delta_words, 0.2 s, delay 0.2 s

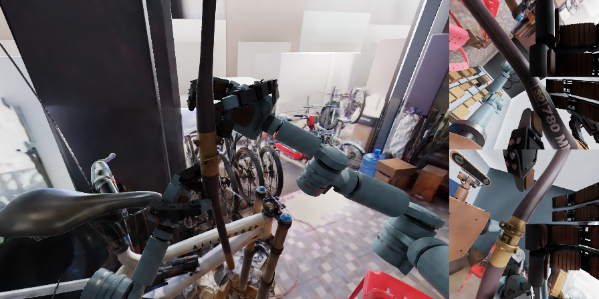R -25 80 370, -50 0 -87, 86 -4 -50, 55, tips -74 -70 111, -85 -135 118, -62 -147 116, -14 -82 62, 5 -92 53. L -24 283 351, 93 0 -36, 34 -32 88, 28, tips -72 79 103, -75 123 111, -47 120 105, -12 82 60, 8 92 53. Base. Head -15 25. Camera 1697, 0 44 90, 100 1 0

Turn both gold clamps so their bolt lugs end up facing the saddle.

R left 5 near 8 open 2l500500499 L right 0 close 28t499501500m500500500l500500501 B500500500
